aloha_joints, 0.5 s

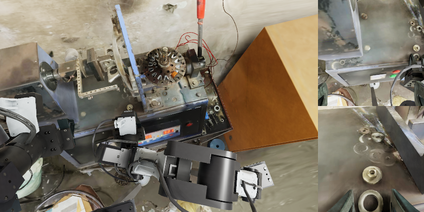R joints 64 125 60 7 61 54, 314 77 317, 90 -15 -42, -16 -99 1, 39. L joints 9 63 68 -61 9 12, 274 246 547, 56 -7 -83, -10 -100 2, 92. Camera 122 17 1015, 28 -7 -96, -26 -97 0
[0.155, 1.106, 1.190, -1.072, 0.162, 0.202, 0.93, 1.116, 2.187, 1.051, 0.125, 1.058, 0.936, 0.39]

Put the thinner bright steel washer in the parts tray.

[0.155, 1.106, 1.190, -1.072, 0.161, 0.202, 0.93, 1.110, 2.194, 1.045, 0.125, 1.011, 0.928, 0.40]
